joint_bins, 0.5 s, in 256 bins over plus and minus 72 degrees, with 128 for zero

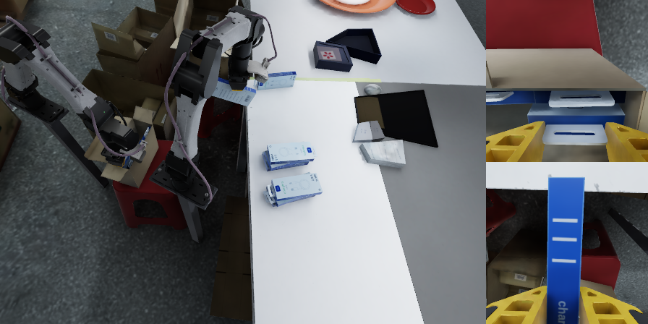R joints 0 112 98 -79 -1 60, 360 -304 133, -4 3 -100, -86 -51 3, 18. L joints -88 122 63 -28 1 -12, 10 -41 -67, -1 -6 -100, -97 -23 3, 40. Camera -275 -604 865, 46 17 -87, 47 -88 7

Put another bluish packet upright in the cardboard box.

132 101 89 130 99 144 36 128 128 128 128 128 128 144
